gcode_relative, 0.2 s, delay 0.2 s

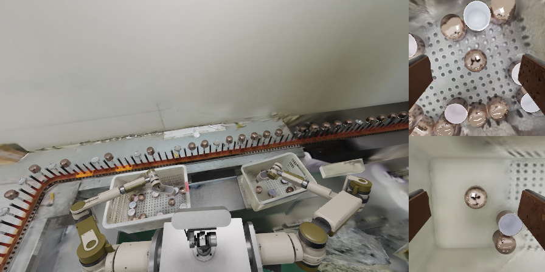R 507 -452 175, 22 5 -97, 23 -97 0, 81. L 444 256 174, 22 -5 -97, -24 -97 -1, 81. Camera -104 -18 1379, 67 -1 -74, -5 -100 -3

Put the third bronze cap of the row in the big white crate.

T1 G91 G1 X5.6 Y13.2 Z43.4 A0.4 B-1.5 C0.4 S84.0
T2 G91 G1 X3.3 Y-4.8 Z43.8 A-0.4 B-1.1 C0.1 S84.0
